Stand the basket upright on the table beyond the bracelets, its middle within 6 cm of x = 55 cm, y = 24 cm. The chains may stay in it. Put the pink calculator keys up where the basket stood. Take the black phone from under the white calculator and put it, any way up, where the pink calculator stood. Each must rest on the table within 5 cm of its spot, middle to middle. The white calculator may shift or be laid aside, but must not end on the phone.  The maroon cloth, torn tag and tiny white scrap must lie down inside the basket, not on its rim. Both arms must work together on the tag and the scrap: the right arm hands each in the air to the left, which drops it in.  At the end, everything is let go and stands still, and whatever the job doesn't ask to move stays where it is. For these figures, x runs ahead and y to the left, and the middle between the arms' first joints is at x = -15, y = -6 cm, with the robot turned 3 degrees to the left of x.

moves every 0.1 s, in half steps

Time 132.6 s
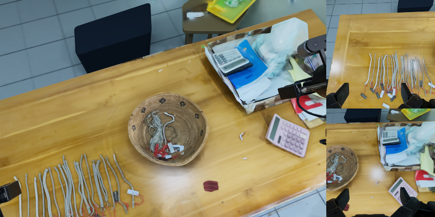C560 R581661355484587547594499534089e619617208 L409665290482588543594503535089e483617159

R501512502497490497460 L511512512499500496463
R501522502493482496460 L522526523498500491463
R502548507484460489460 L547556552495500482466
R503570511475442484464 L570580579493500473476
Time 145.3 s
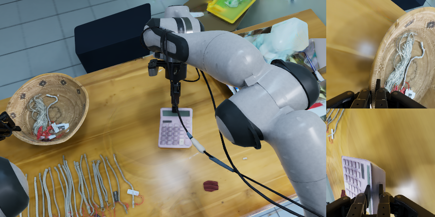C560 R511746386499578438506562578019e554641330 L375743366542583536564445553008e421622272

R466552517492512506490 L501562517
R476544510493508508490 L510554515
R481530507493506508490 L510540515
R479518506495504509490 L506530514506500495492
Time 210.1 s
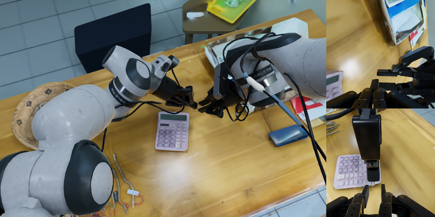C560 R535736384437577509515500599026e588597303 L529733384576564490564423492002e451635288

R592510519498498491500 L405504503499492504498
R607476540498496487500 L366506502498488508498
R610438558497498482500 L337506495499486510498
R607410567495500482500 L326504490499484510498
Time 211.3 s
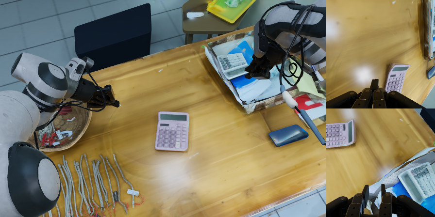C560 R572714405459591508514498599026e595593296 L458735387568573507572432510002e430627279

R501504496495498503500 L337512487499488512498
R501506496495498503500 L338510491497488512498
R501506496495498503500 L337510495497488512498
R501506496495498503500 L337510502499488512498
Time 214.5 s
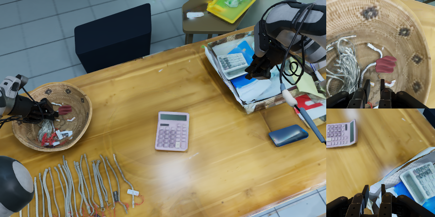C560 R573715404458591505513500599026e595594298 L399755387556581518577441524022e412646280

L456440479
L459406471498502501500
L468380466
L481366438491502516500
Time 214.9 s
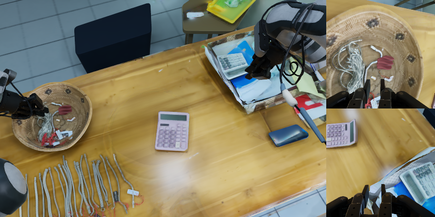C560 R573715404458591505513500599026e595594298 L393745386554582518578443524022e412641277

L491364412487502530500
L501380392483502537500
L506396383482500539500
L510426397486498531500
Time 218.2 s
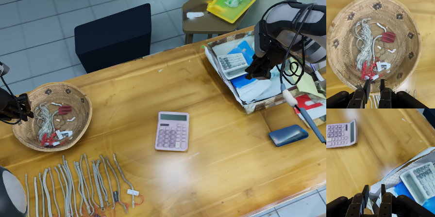C560 R573715404458591505514500599026e595594298 L392723368533594510590466528022e425613265

hold
hold
hold
hold
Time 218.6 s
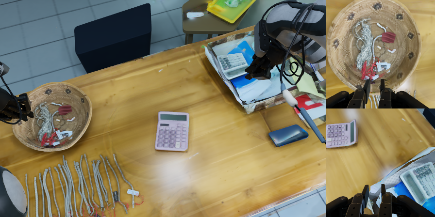C560 R573715404458591505514500599026e595594298 L392723368533594510590466528022e425613265

done
